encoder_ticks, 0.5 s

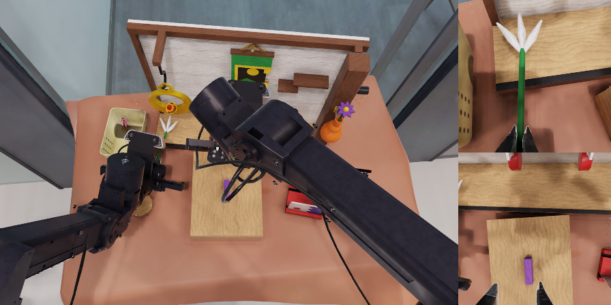R joints 42 114 107 -62 12 47, 372 -19 203, 36 7 -93, -10 -99 -12, 28. L joints -21 109 42 26 -5 -3, 412 153 42, 70 -19 -69, -27 -96 -1, 4. Camera 126 -3 813, 37 0 -93, -3 -100 -1
2530,3340,3270,1341,2183,2579,28,1805,3285,2531,2338,1986,2011,4

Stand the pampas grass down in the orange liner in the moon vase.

2589,3348,3340,1290,2212,2643,23,1777,3182,2366,2517,1963,2012,0
